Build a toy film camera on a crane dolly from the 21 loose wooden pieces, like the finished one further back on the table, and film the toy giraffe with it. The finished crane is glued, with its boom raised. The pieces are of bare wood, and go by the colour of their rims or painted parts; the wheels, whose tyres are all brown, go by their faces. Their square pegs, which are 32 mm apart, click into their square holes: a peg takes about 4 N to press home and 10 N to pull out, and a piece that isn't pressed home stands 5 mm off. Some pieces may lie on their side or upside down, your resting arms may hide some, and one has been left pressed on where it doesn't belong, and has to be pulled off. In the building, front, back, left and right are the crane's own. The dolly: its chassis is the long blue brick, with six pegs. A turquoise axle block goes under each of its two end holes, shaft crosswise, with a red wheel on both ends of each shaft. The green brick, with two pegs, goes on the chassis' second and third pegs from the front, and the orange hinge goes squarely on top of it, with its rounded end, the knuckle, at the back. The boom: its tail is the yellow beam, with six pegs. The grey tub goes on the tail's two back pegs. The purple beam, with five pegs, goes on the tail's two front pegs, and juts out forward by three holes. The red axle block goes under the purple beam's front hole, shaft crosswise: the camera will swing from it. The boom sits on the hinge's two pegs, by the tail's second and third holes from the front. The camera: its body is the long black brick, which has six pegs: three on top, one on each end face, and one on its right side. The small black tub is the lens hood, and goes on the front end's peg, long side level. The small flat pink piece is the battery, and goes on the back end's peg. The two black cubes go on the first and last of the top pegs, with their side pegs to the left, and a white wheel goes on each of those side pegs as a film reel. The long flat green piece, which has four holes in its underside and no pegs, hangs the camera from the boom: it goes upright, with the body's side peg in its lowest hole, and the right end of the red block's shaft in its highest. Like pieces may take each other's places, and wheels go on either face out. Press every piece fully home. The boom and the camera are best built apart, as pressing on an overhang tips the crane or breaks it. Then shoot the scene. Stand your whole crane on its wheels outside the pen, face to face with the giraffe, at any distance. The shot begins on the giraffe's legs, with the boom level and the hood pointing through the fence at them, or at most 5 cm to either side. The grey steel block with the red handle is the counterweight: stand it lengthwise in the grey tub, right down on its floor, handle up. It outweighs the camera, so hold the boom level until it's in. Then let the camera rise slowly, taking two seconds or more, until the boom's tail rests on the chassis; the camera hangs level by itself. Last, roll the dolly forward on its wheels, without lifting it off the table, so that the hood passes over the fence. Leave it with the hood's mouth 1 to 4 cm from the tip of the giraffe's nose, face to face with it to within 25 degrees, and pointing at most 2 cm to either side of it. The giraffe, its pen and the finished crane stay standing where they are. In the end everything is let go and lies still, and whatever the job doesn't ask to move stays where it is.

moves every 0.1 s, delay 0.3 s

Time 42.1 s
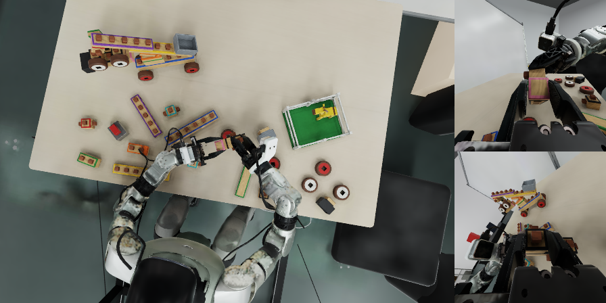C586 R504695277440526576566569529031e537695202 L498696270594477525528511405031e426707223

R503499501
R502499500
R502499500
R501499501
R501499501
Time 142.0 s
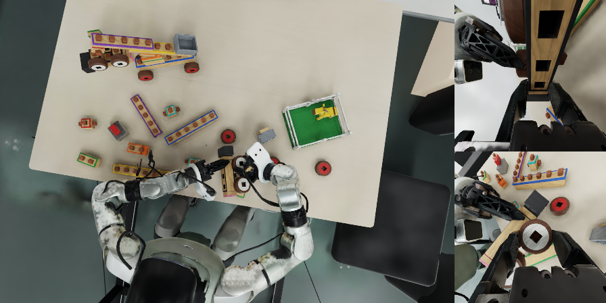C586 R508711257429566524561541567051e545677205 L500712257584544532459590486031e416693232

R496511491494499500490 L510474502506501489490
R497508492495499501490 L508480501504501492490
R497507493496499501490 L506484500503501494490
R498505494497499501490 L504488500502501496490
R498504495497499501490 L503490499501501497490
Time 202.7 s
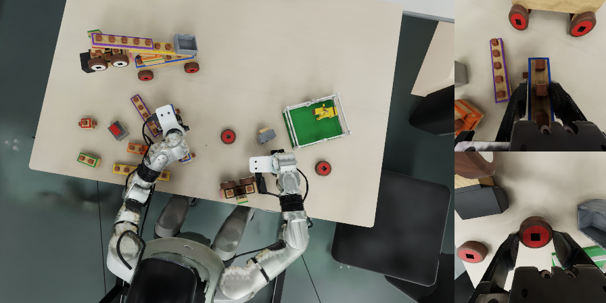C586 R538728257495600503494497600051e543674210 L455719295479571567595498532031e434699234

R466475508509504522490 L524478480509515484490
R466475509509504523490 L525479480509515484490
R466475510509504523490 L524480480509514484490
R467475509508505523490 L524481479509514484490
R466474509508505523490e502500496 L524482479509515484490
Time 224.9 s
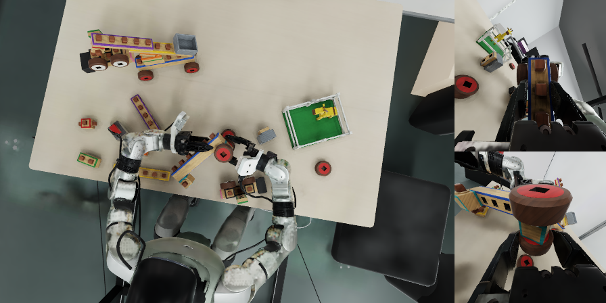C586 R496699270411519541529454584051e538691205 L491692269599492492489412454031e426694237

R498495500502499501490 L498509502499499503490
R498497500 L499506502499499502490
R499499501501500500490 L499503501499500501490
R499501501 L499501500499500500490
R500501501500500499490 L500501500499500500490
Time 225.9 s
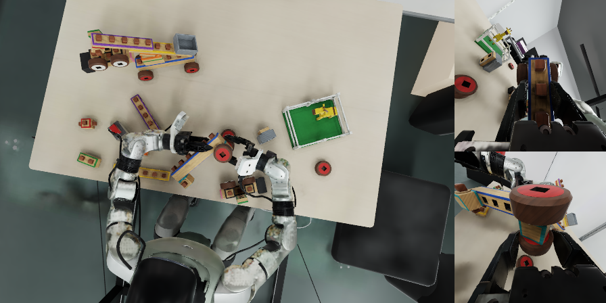C586 R496699270410519540527453584051e538691206 L490692269599490492488412454031e426694237

R500501500500500500521
R500501500500500500518
hold
hold
hold
hold
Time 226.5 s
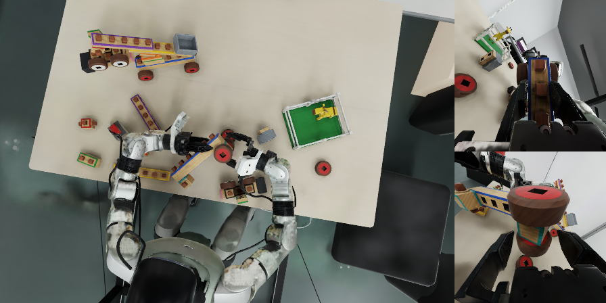C586 R496699270410519540527453584071e539690205 L491692269599490492488411455031e426694236

R511498495 L496503505502495506490
R521496490 L493506509504491512490
R533492485499502500500 L490506510505488515490
R537489484498505501500 L490504510505488515490
R525491488499504501500 L493501506504492509490
R509493495 L493501506504492510490
R501495499 L492504508504490513490
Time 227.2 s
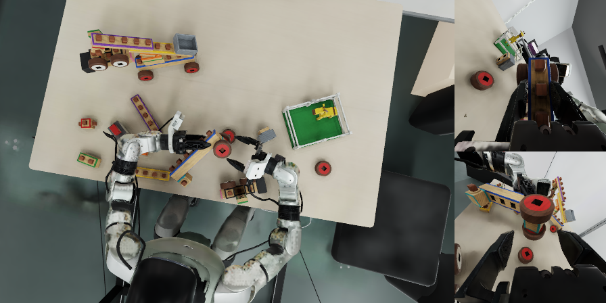C586 R506699266412522542529454584071e541689203 L488696273600508505510413452031e424695235

R501497499 L490506510505487515490
R501497499 L490506510505487516490
R501498499 L490506510505487516490
L490505510505487516490
L489507510505487516490
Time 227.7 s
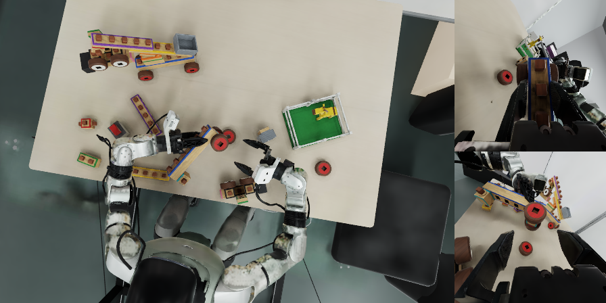C586 R508697265412521543530454584071e543688200 L484700277593528522536421451031e422696233

L489506511505487516490
L489507511505487516490
L490508510505487516490
L491508510505487516490e512506500
L490508510505487517490e515506501
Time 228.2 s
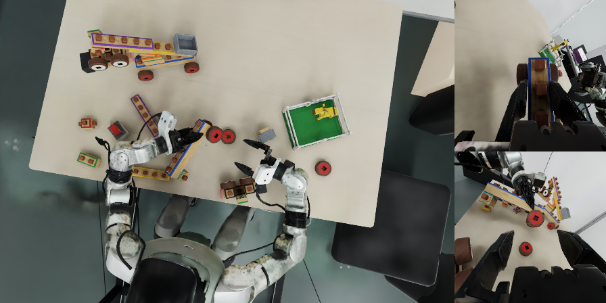C586 R508697265412520543531455584071e543688199 L478703282577548542564437456031e423697233

L488508511505487517490
L484507514506485519490
L488508513506486518490
L489508512506486518490
L488508512506486518490
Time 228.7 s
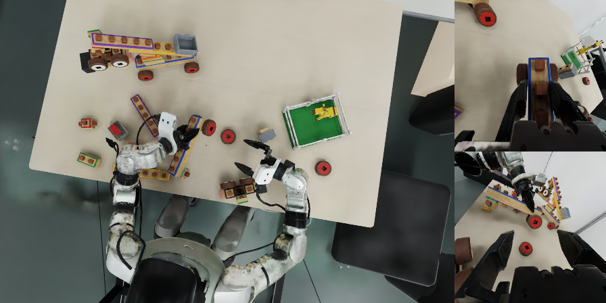C586 R508697265412520543531455584071e543688199 L474707286554562557584457467031e427699233

L488508512506486519490
L488509512507486519490e516503500
L487512512506486519490
L490508509504490513490
L491508507503493509490
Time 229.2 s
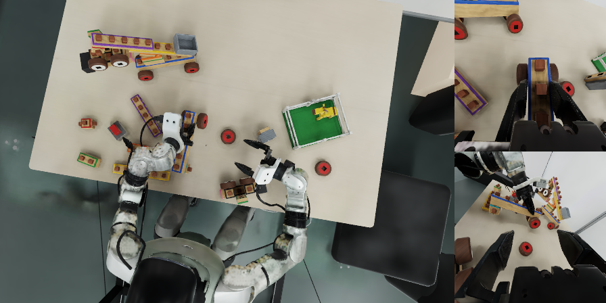C586 R508697265412520543531455584071e543688199 L470711290525568569597482482031e431700233

L496508504503497505490
L497509503503497505490
L497510502502498505490
L497509503502497504490
L497509502502498504490
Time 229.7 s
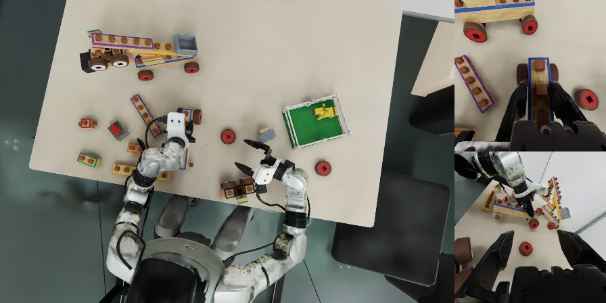C586 R508697265412520543531455584071e543688199 L467716292511568573599494491031e434701233

L497509502502498504490
L498507502501498504490
L498504502501498503490
L499502501
hold
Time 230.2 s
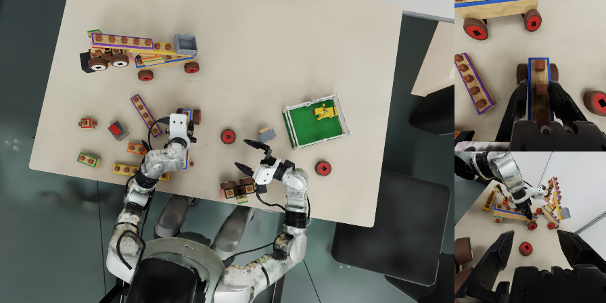C586 R508697265412520543531455584071e543688199 L467720293506567574600498494031e434702232

hold
hold
hold
hold
hold
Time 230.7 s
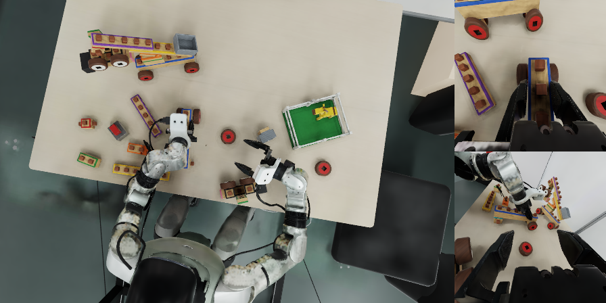C586 R508697265412520543531455584071e543688199 L467720293506567574600498494031e434702232

hold
hold
L499500500500500500540
L499500500500500500540
L499500500500500500540
L499500500500500500526
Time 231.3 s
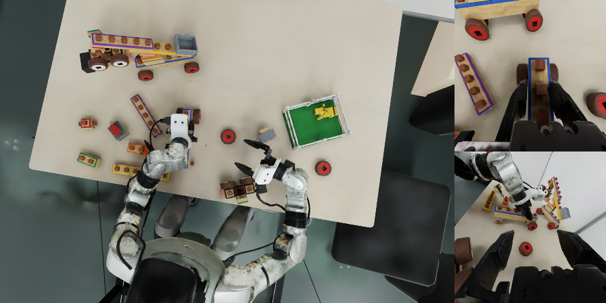C586 R508697265412520543531455584071e543688199 L467720293505567575600499494037e434702232

L500500500500500500511
hold
hold
hold
hold
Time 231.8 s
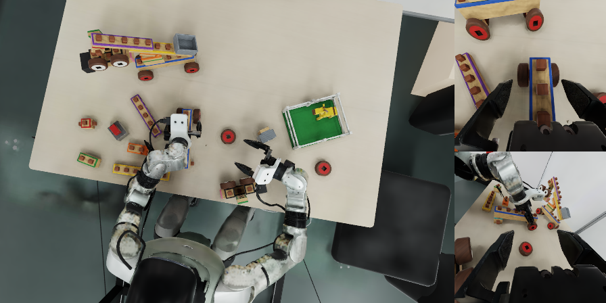C586 R508697265412520543531455584071e543688199 L467720293505567574600499494082e434702231

L500490489
L499481478
L493472466499500496500
L486469461499499493500
L475478468499499493500
L471499470495500495500
L482509471493503491500
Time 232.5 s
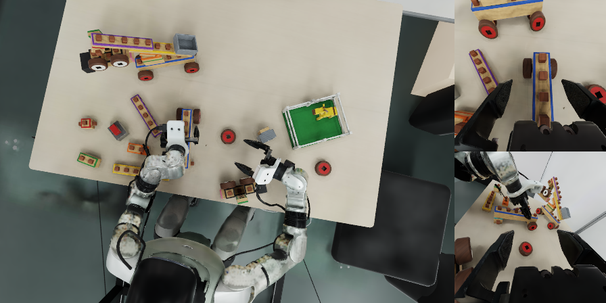C586 R508697265412520543531455584071e543688199 L462710285503564577600498497082e430702229

L479498488499500495500
L478495492501501496500e471487482
L472498492501501497500e467482476
L461501489
L478497494502501497500
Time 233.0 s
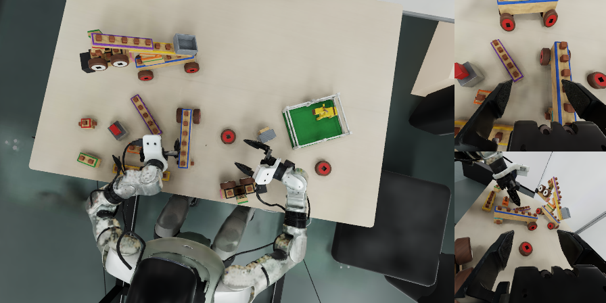C586 R508697265412520543531455584071e543688199 L451711276507567574600493497082e408694224

L477493496503501498500
L471494495501502499500
L459497491500502501500
L474492498
L474491499502502501500
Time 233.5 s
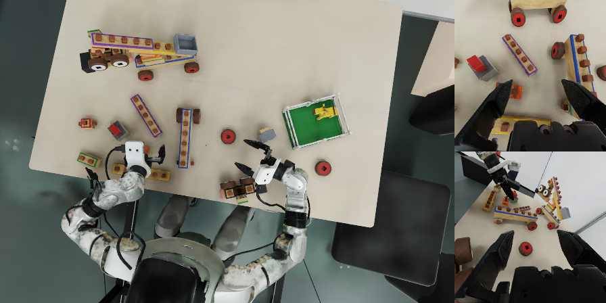C586 R508697265412520543531455584071e543688199 L436713270507569572600494496082e398688213

L468494498501503502500
L456499493499503504500
L468495499501502503500
L467496499500502504500
L464499495498504504500
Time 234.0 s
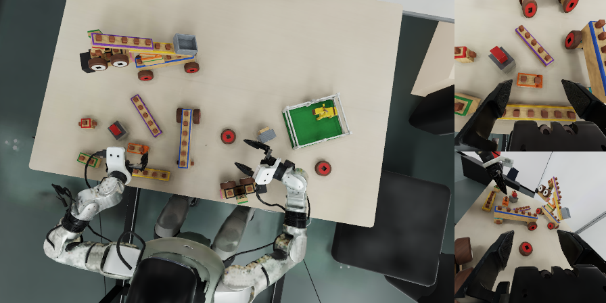C586 R508697265412520543531455584071e543688199 L424714266512571569599494490082e392682201

L454502491497504505500
L466499495498502504500
L465499496498502504500
L462501493495504504500
L452503490494504506500
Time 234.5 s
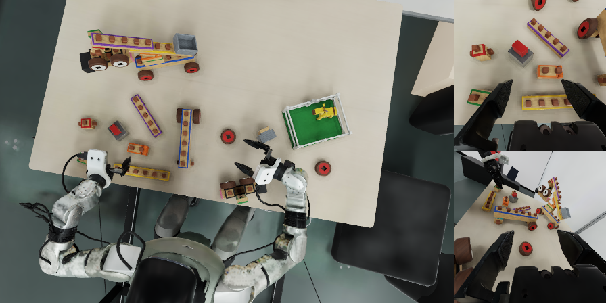C586 R508697265412520543531455584071e543688199 L411714263513574566598497483082e391680193

L465500495497502504500
L466499497497503504500
L467500496495504503500
L462501493494504504500
L468500495496503503500
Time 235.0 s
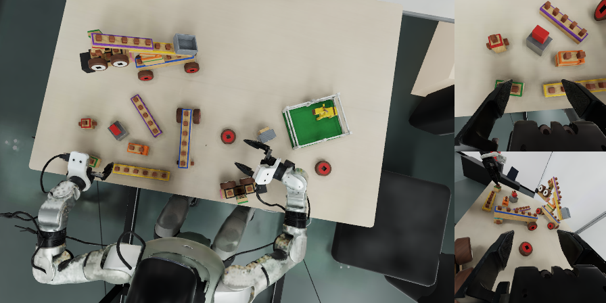C586 R508697265412520543531455584071e543688199 L399716260517578560597499475082e391675191

L476499497498502503500
L482503500498501503500
L485507500497501502500
L486508501496501502500
L488507501497501502500
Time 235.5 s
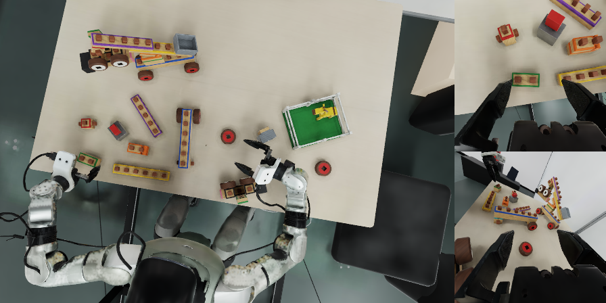C586 R508697265412520543531455584071e543688199 L388717258517583553595500469082e390670192

L489506501497500502500
L489506500
L489505501498500502500
L490504501
L492502501
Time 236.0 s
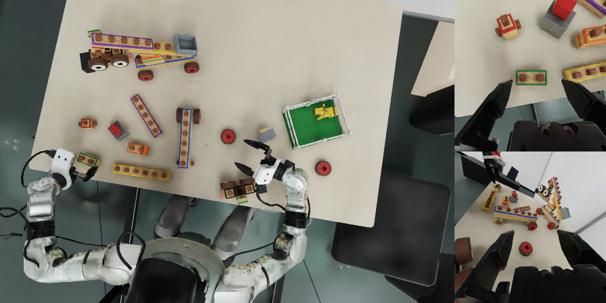C586 R508697265412520543531455584071e543688199 L386720258518586548594500466082e390669195

L494500499
L495499500
L495498500
L494498500
L495498500
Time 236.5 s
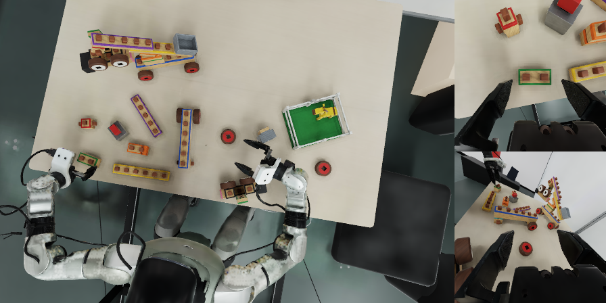C586 R508697265412520543531455584071e543688199 L384722258518586547594500465082e390669197

L497498500
hold
hold
hold
hold
L502508504499501500500
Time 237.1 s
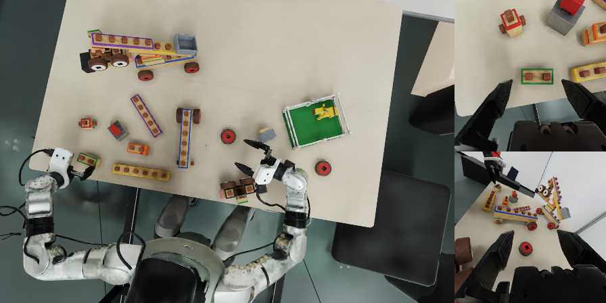C586 R508697265412520543531455584071e543688199 L383721258517586548594501466082e390669197

L503514507
L504518508
L503518504
L503513502
L502511502
L503509503
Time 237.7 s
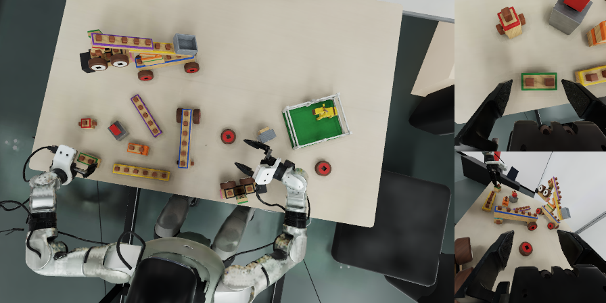C586 R508697265412520543531455584071e543688199 L384726261516587547594501465082e390671200

L503509504
L503509503
L502509503
L502508502
L501506501
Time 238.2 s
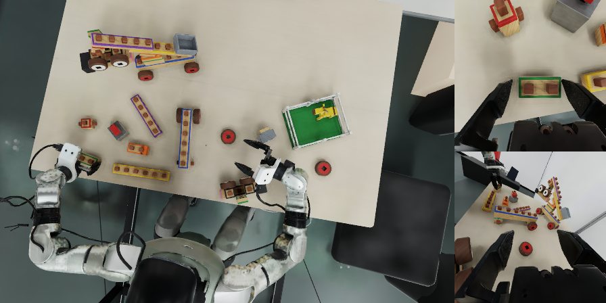C586 R508697265412520543531455584071e543688199 L385729263516587547594501465082e391672202

L501503500
L501501500
L502501501
L502501501
hold
